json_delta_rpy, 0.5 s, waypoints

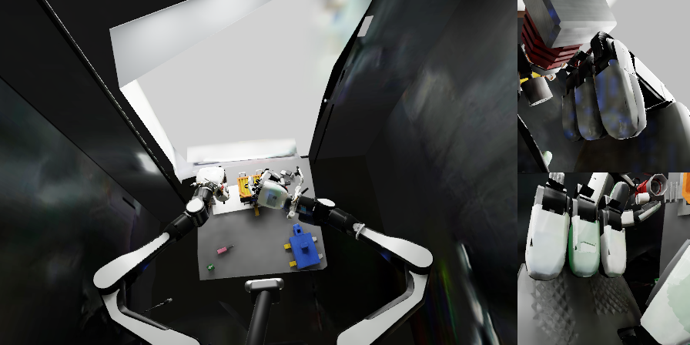R 505 -2 217, 34 41 -85, -3 -90 -44, 69, tips 45 116 73, 50 24 82, 23 78 2, 36 76 -13, 48 75 -28. L 515 138 129, 13 -69 -72, 99 16 3, 43, tips 30 -109 66, 35 -44 73, 9 -85 -1, 27 -83 -16, 40 -82 -29. Camera 74 8 1189, 43 0 -90, -4 -100 -2

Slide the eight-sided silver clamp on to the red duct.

{"right": {"position": {"x": 0.0, "y": 0.0, "z": 0.1}, "grip": 0.77, "thumb": {"thumb_x": 0.1, "thumb_y": -0.5, "thumb_z": 0.0}, "index": {"index_x": 0.0, "index_y": 0.2, "index_z": 0.0}, "little": {"little_x": 0.1, "little_y": 0.0, "little_z": 0.0}}, "left": {"position": {"x": -2.8, "y": 10.1, "z": 1.0}, "rotation": {"roll": -0.1, "pitch": 0.7, "yaw": -0.5}, "grip": 0.00, "thumb": {"thumb_x": 0.0, "thumb_y": -0.7, "thumb_z": 0.1}, "index": {"index_x": 0.0, "index_y": 0.2, "index_z": 0.0}}}
